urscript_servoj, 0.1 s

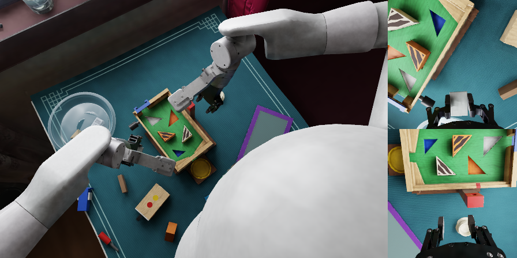R joints 83 51 -100 -111 26 44 53, 348 -117 168, -1 25 -97, 99 14 3, 39. L joints -78 48 106 -112 9 16 -57, 343 129 110, 11 -16 -98, -65 74 -19, 27. Camera 124 56 916, 22 -14 -97, -52 -86 0
servoj([1.4525, 0.8970, -1.7485, -1.9432, 0.4539, 0.7697, 0.9296]) # right
rq_move(115) # right
servoj([-1.3568, 0.8452, 1.8558, -1.9477, 0.1654, 0.2737, -0.9904]) # left
rq_move(159) # left

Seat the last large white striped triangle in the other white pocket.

servoj([1.4447, 0.8843, -1.7329, -1.9296, 0.4865, 0.7911, 0.9311]) # right
rq_move(116) # right
servoj([-1.3336, 0.8690, 1.7970, -1.8942, 0.0274, 0.2491, -0.9811]) # left
rq_move(198) # left
